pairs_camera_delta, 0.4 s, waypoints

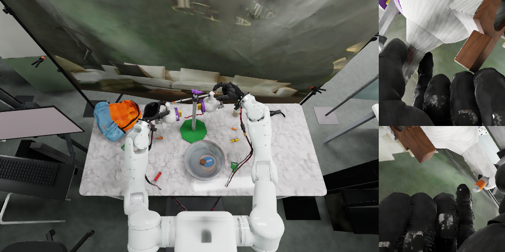R 147 -175 1050, -93 33 18, 24 89 -38, 40, tips -33 -140 184, -24 -184 180, -14 -128 91, -2 -131 77, 6 -133 70. L -117 -95 1043, 94 -7 33, -22 -88 43, 22, tips -31 148 194, -14 166 189, -29 126 96, -17 127 82, -2 122 75. Camera 1313, 0 -43 -90

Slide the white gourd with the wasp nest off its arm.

R: position x=+22 y=+2 z=-50 rotation rx=-0.9 ry=-1.4 rz=+5.0 grip=-3 thumb thumb_x=+1 thumb_y=-1 thumb_z=+0 index index_x=+0 index_y=+0 index_z=+0 ring ring_x=+0 ring_y=+0 ring_z=+0 | L: position x=+56 y=+63 z=-26 rotation rx=+0.2 ry=+3.9 rz=+8.4 grip=-22 thumb thumb_x=+0 thumb_y=+0 thumb_z=+0 index index_x=+0 index_y=+0 index_z=+0
